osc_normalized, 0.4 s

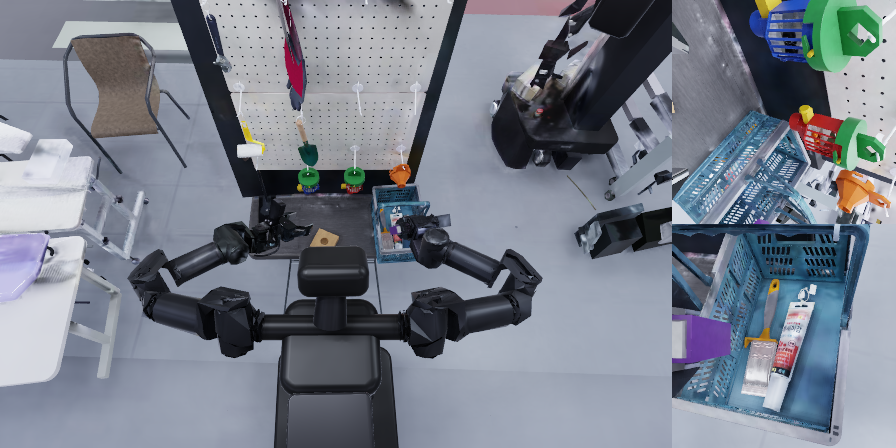R 434 -251 246, 38 19 -91, -89 -19 -41, 30. L 445 110 289, 58 -64 -51, -65 -74 18, 80. Camera -184 -17 1480, 46 1 -89, 0 -100 0

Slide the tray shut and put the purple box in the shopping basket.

[-0.009, -0.258, 0.023, -0.126, 0.267, -0.137, 1.00, -0.030, 0.034, 0.024, 0.008, -0.025, 0.051, -0.50]
